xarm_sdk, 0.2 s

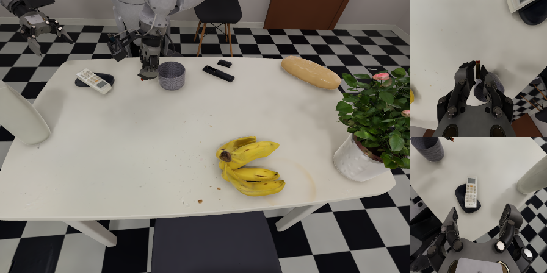R 244 -281 135, 62 48 -62, 65 -76 6, 99. L 378 -16 91, 6 -27 -96, -98 -22 0, 9. Camera 990 -12 541, -56 21 -80, 27 96 6
right.set_servo_cartesian([243.6, -281.0, 135.0, 174.3, -51.3, 44.8])
right.set_gripper_position(697)
left.set_servo_cartesian([377.8, -15.7, 91.2, -179.8, -16.4, -77.3])
left.set_gripper_position(63)

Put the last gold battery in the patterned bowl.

right.set_servo_cartesian([243.6, -281.0, 135.1, 174.2, -51.4, 44.8])
right.set_gripper_position(703)
left.set_servo_cartesian([342.7, 40.6, 93.5, -180.3, -12.7, -77.2])
left.set_gripper_position(0)
